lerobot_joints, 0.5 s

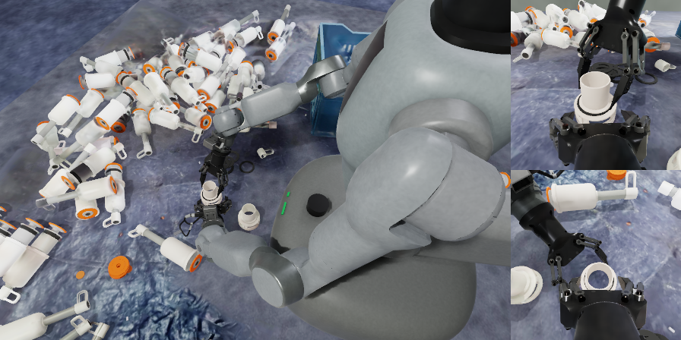R joints -29 70 -20 58 -9 -24 -48, 492 -45 55, 12 45 -89, 97 -26 0, 76. L joints 41 -81 8 -35 -2 -15 31, 484 -42 11, 42 -73 -54, -87 -50 0, 93. Camera 120 460 1028, 21 -55 -81, -94 -35 0
{"right_j1.pos": -29.0, "right_j2.pos": 70.0, "right_j3.pos": -20.3, "right_j4.pos": 58.1, "right_j5.pos": -8.9, "right_j6.pos": -23.9, "right_j7.pos": -48.4, "right_grip.pos": 79, "left_j1.pos": 40.5, "left_j2.pos": -81.4, "left_j3.pos": 7.6, "left_j4.pos": -34.7, "left_j5.pos": -2.0, "left_j6.pos": -15.2, "left_j7.pos": 30.8, "left_grip.pos": 96}

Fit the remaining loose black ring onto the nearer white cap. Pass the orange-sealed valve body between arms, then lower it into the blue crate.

{"right_j1.pos": -28.6, "right_j2.pos": 59.5, "right_j3.pos": -19.0, "right_j4.pos": 73.8, "right_j5.pos": -7.5, "right_j6.pos": -28.7, "right_j7.pos": -56.8, "right_grip.pos": 79, "left_j1.pos": 44.2, "left_j2.pos": -75.4, "left_j3.pos": 8.9, "left_j4.pos": -46.8, "left_j5.pos": -5.8, "left_j6.pos": -10.3, "left_j7.pos": 30.8, "left_grip.pos": 100}
